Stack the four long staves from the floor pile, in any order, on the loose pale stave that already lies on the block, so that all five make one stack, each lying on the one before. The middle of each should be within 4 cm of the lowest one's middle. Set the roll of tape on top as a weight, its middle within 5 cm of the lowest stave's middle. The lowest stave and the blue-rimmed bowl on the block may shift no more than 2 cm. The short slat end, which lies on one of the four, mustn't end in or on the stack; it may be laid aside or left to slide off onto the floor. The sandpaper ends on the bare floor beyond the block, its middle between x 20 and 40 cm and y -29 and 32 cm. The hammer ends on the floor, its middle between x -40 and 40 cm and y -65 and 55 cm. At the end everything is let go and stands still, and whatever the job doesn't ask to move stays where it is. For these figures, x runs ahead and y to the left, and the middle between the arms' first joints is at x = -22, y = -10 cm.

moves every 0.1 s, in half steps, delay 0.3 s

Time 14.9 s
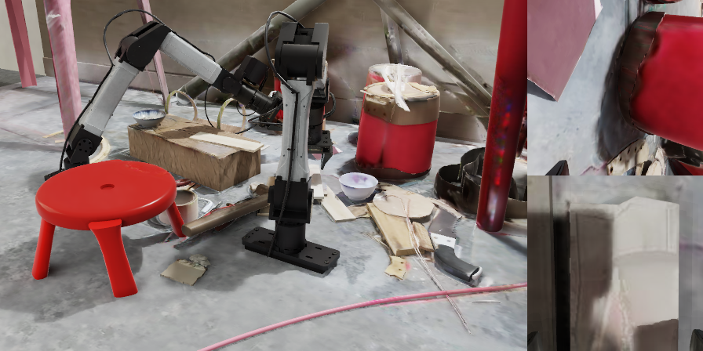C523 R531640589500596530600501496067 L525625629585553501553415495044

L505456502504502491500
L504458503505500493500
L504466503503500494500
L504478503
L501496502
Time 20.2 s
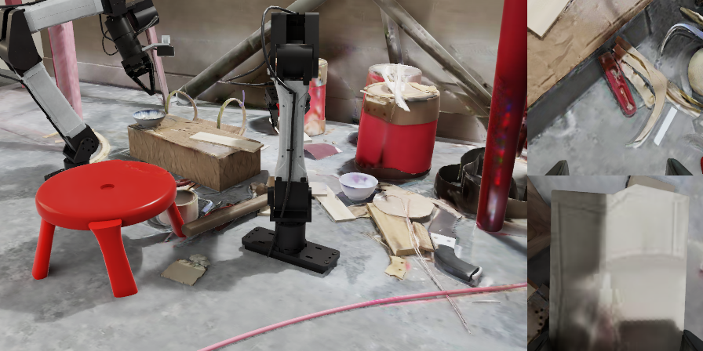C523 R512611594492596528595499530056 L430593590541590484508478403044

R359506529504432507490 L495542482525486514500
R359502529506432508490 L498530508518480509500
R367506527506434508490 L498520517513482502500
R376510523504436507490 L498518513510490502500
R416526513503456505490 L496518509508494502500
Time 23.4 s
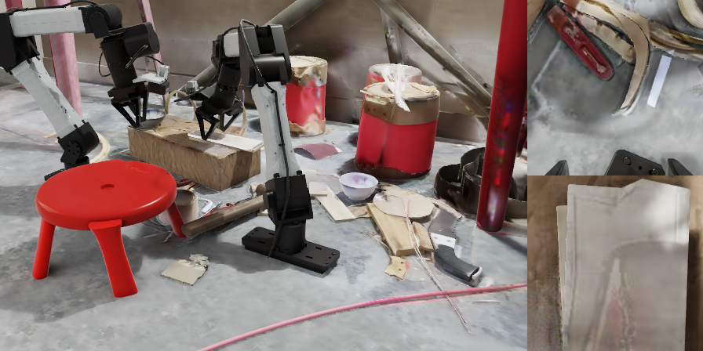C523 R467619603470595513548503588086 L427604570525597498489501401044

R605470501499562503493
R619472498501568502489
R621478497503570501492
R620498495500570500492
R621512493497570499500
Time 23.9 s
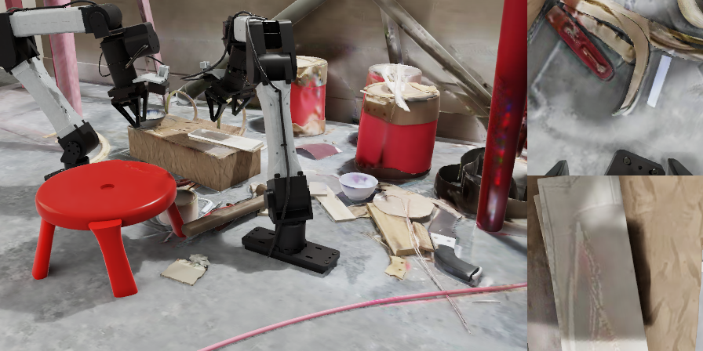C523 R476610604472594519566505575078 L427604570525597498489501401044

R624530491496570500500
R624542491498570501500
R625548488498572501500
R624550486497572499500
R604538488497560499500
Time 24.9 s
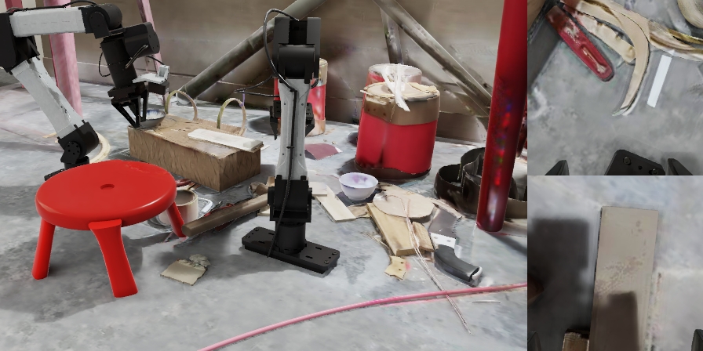C523 R518625602490595531600509504069 L427604570525597498489501401044

R517488498504506495500
R517488498503506494500
R515488499503506496500
R511490499
R506496499
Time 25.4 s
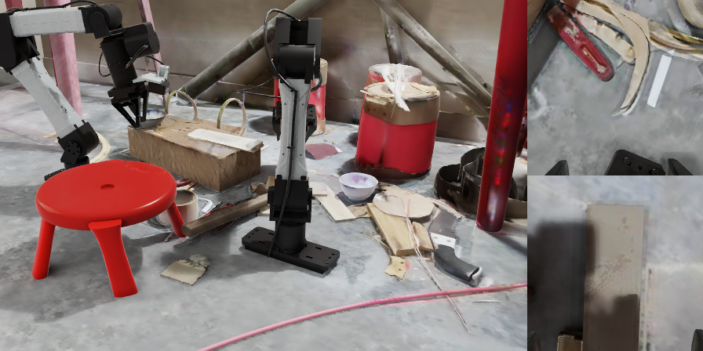C523 R520625602491595531600509499069 L427604570525597498489501401044

hold
hold
hold
hold
R494540492489498501500
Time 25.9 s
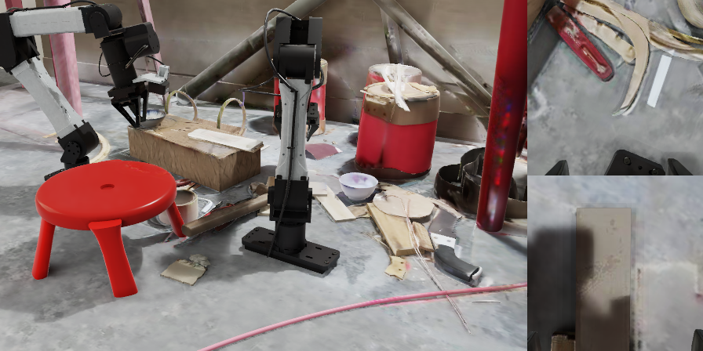C523 R521624602493594533600508497069 L427604570525597498489501401044

R485578485479498500500
R482606483473500501500
R480622483471500502500
R475616486476498501500
R475600491485498501500
R478578493489498501500
R481568490489498501500
R485554490489498501500
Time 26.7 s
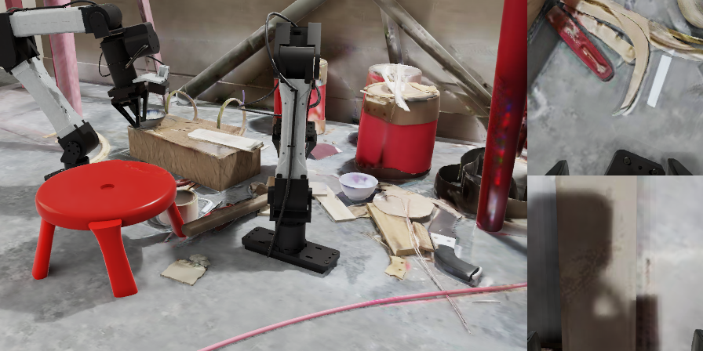C523 R520638600493597524600508495069 L427604570525597498489501401044

R486544491489498501500
R488538490491498500500
R489538492491498500500
R489538492491498500500
R487536493491496500500
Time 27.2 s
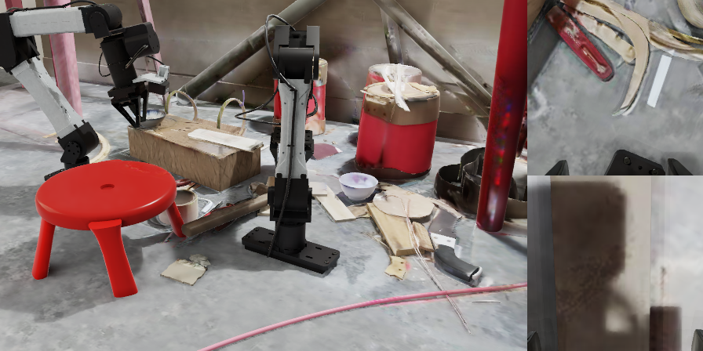C523 R518643600493597523600508495069 L427604570525597498489501401044

R489530492491498500500
R494518494
R499506498
hold
hold
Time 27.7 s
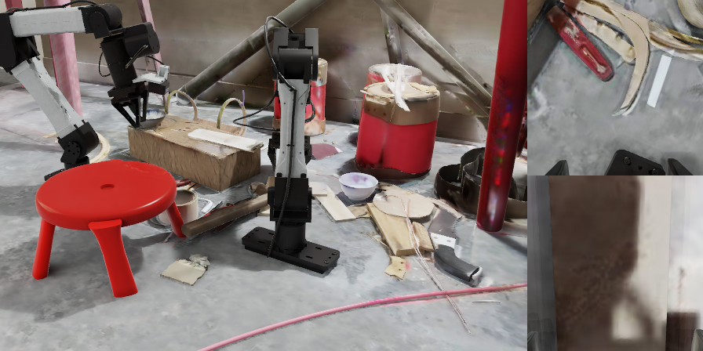C523 R517647599493598520600508496069 L427604570525597498489501401044

R500502500500500500460
R500500500500500500460
R500500500500500500460
R500500500500500500460
R500500500500500500460
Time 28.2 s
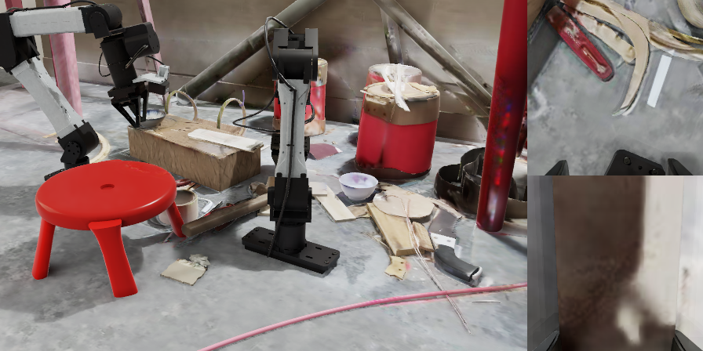C523 R517648599493598519600508495047 L427604570525597498489501401044

R500500500500500500460
R512452501
R524406499
R526354511507490501490
R523314531521480500490
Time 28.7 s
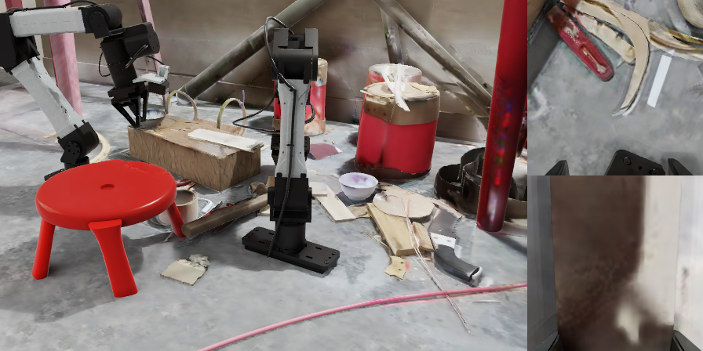C523 R517648599493598519600508495047 L427604570525597498489501401044

R517292536527472499490
R508292532528468501490
R478334527526456502490
R451374523525448505490
R414428516521436505490
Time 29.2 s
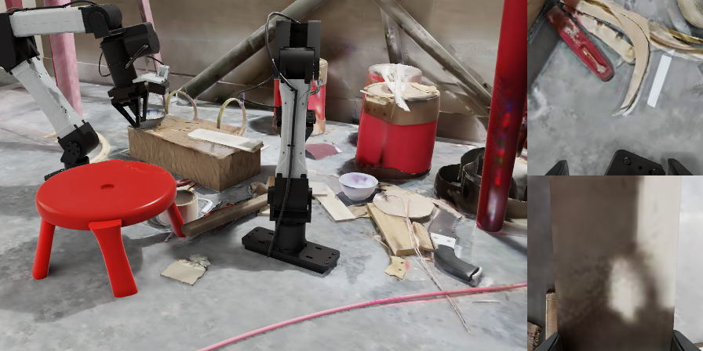C523 R520625596492599510600507502047 L427604570525597498489501401044

R377464515516424505490
R360486513512418505490
R359492516513418507490
R364500513510420506490
R364500513510420506490
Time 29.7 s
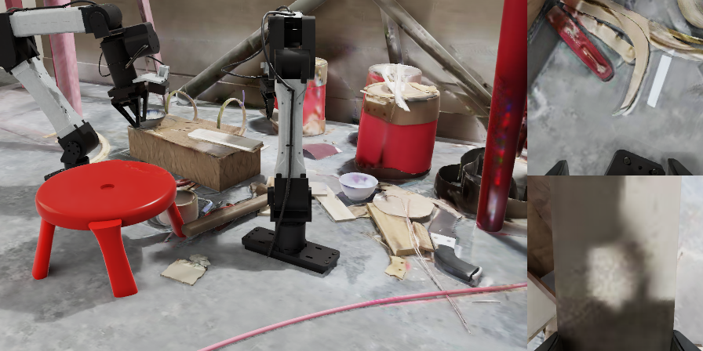C523 R506609600487598515593506537047 L427604570525597498489501401044

R371502512510422506490
R377504511511424508490
R418518507508446507490
R453532505506468508490
R480530504506484506490
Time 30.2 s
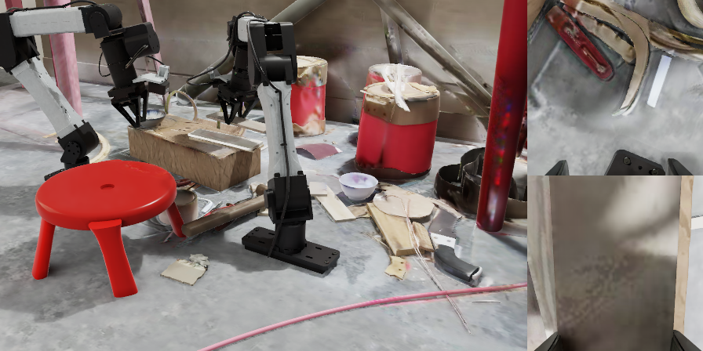C523 R479613602479597510562505578047 L427604570525597498489501401044

R494532494500492504490
R495510496500494504490
R496494497503496505490
R496484500504496507490
R495484498503496505490
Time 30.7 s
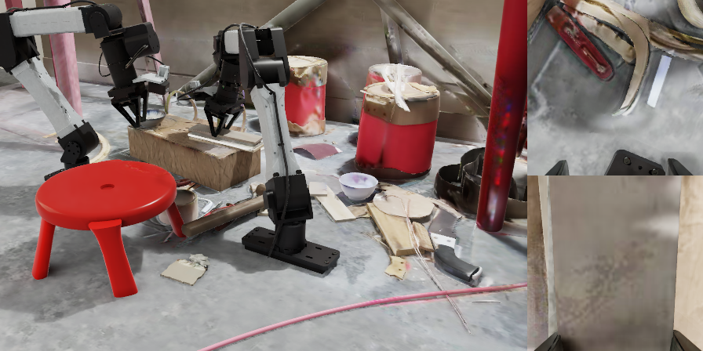C523 R471622603477597508549505587047 L427604570525597498489501401044

R495484498503496505490
R495484498503496505490
R495484498503496505490
R495484498503496505490
R495486498503498505490
R497486499
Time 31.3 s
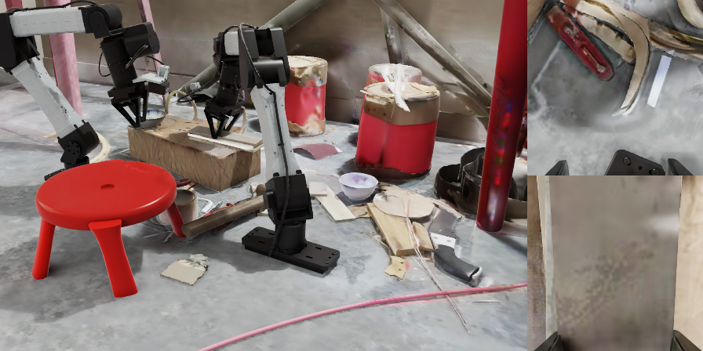C523 R471622603477597507548505588047 L427604570525597498489501401044

R501488502
R503488501
R504490503
R503494501
hold
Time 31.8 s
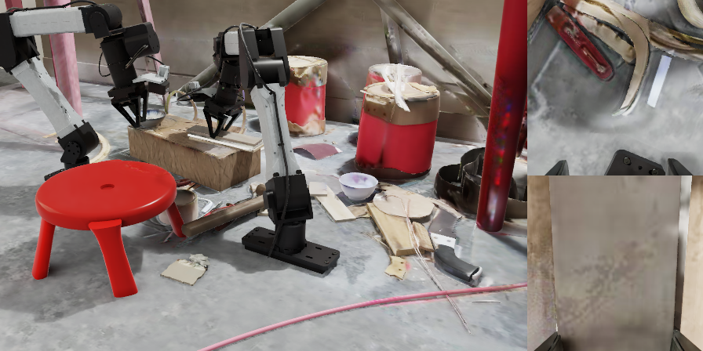C523 R470622602474596507546506589047 L427604570525597498489501401044

R503502501
R503502501
hold
hold
hold
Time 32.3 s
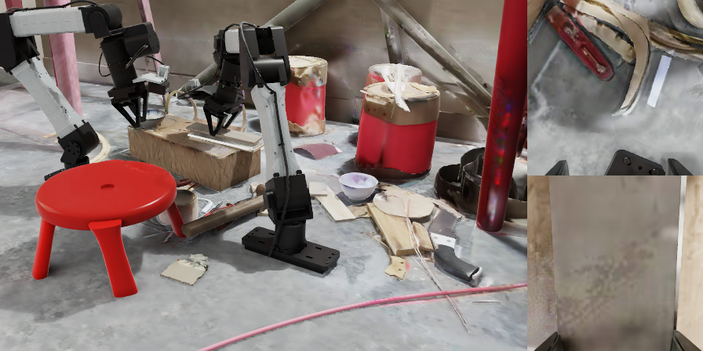C523 R470621602474596508546505589047 L427604570525597498489501401044

hold
hold
R503502501500500500524
R501502502500500500524
R500500500500500500520
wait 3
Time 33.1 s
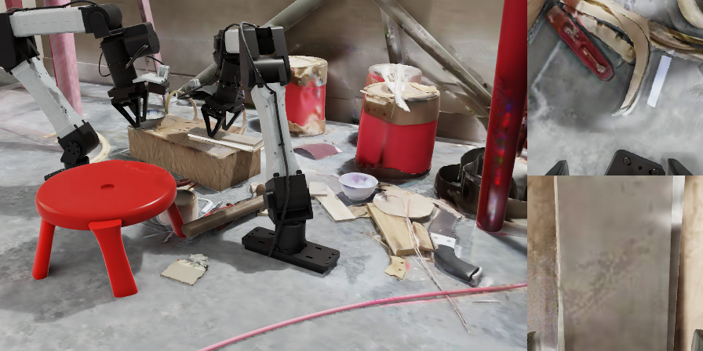C523 R470621603475596508546505589069 L427604570525597498489501401044

R500454500
R500406500
R535398484509514504500
R569438468515526508500
R606484430506536508500
R620490419508540511500
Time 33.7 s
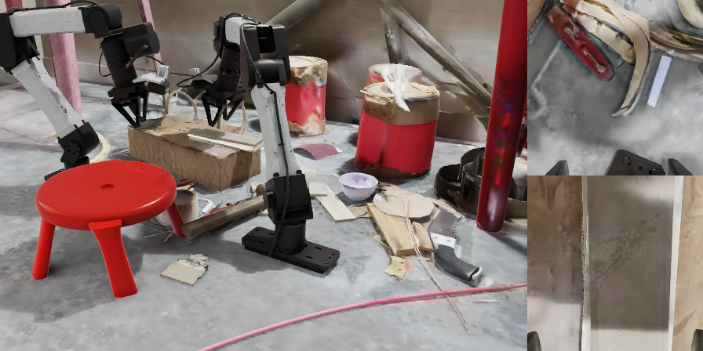C523 R471610601475596509546504588069 L427604570525597498489501401044

R615494414511540512500
R610500412509538513500
R605514415507536514500
R603526421507534514500
R598546424506532515500
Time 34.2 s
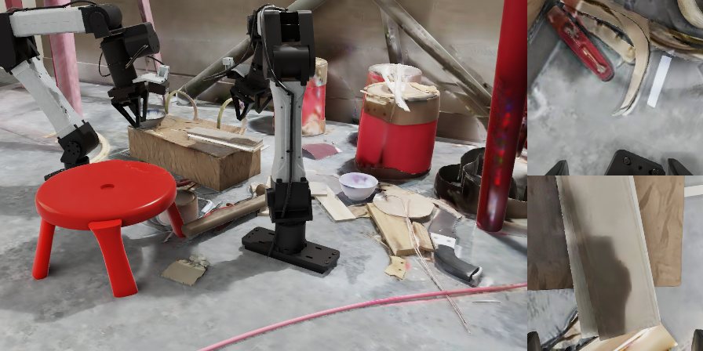C523 R491604589474593525564497577069 L427604570525597498489501401044

R594558425507528514500
R590566425507524514500
R587566425509522513500
R584566428511520512500
R585566430512518514500
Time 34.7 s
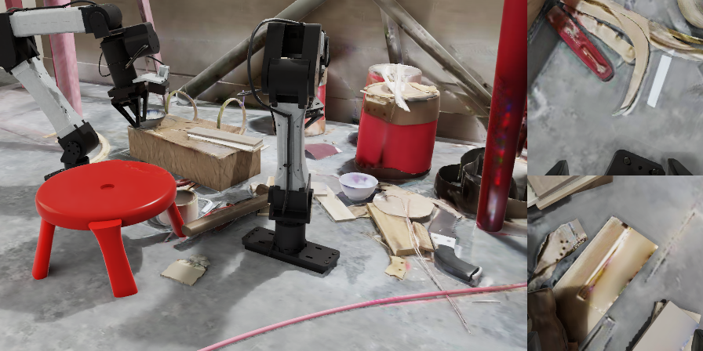C523 R519611569479589541586497552069 L427604570525597498489501401044

R566554445511510512500
R546542460512504510500
R517522482511494508500
R500512496506492508500
R490506503504490507500
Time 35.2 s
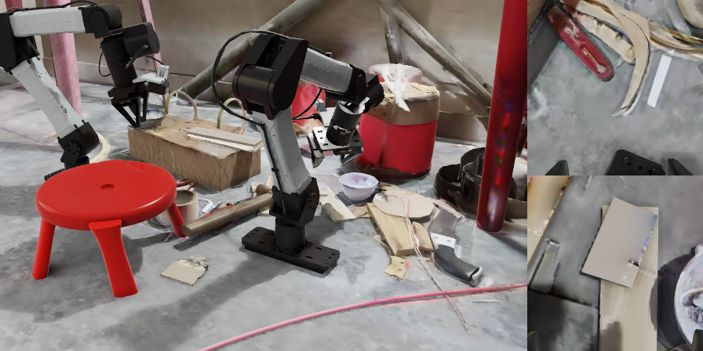C523 R538623554485586549595499531069 L427604570525597498489501401044

R490508503502494508500
R492510502500496509500
R492510502500496509500
R494510501499498507500
R496506500
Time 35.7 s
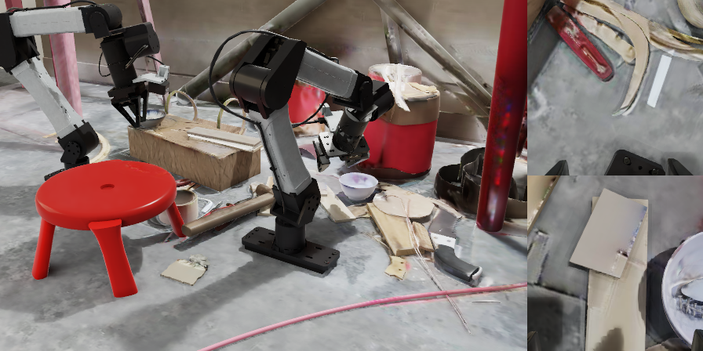C523 R542624552484583553595498532069 L427604570525597498489501401044

R497504499
hold
hold
hold
hold
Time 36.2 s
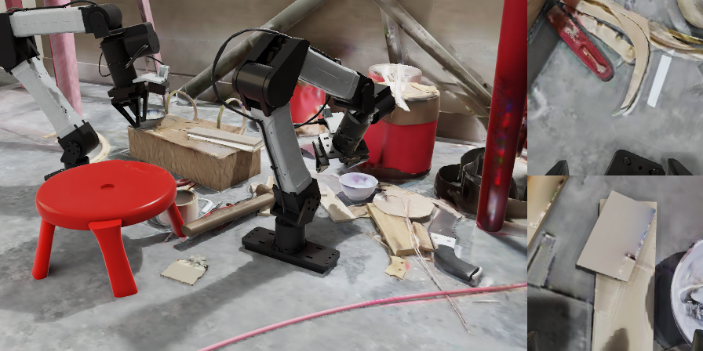C523 R541625552481582553594501533069 L427604570525597498489501401044

hold
R510536477500506500500
R519572451500512500500
R515588451498510501500
R510580468499506498500
R502566492
R497558504
R496544509
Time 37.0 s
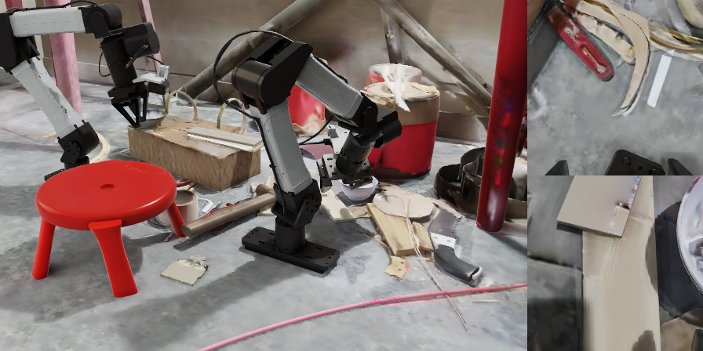C523 R543637545484583554597502526069 L427604570525597498489501401044

R495534507
R495518507
R496508505
R497502504
R497500504
